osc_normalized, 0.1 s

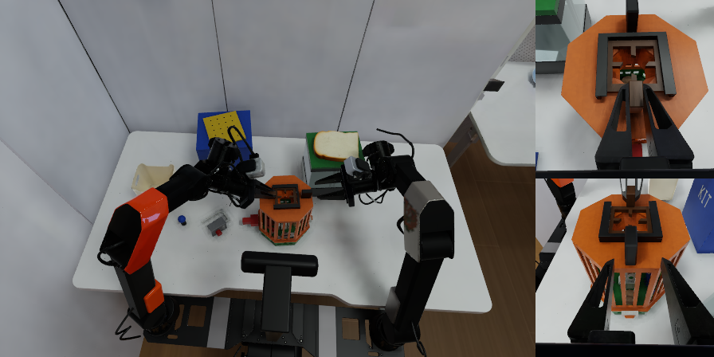R 306 -112 196, -11 96 -26, 99 11 -1, 41. L 287 19 191, 7 -86 -50, -100 -8 1, 11. Camera -150 5 933, 55 3 -84, 6 -100 0

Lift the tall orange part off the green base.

[-0.006, 0.027, -0.004, -0.002, -0.009, -0.001, 0.16, 0.001, 0.002, -0.001, 0.000, 0.000, 0.000, 1.00]
